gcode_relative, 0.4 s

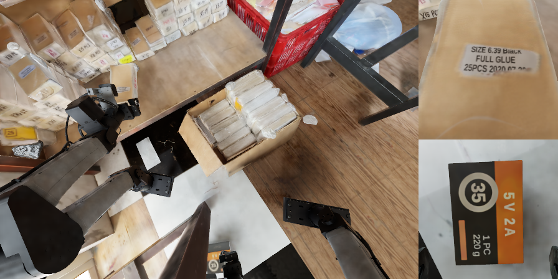R -263 -41 134, -11 30 -95, 95 31 -1, 97. L 297 457 315, 82 27 -50, 29 -95 -4, 90. Camera 68 25 777, 25 13 -96, 17 -98 -9

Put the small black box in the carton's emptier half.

T1 G91 G1 X-3.4 Y5.6 Z-16.5 A0.2 B-0.1 C0.4 S98.2
T2 G91 G1 X5.4 Y-52.5 Z5.6 A-0.1 B2.6 C-10.3 S49.0
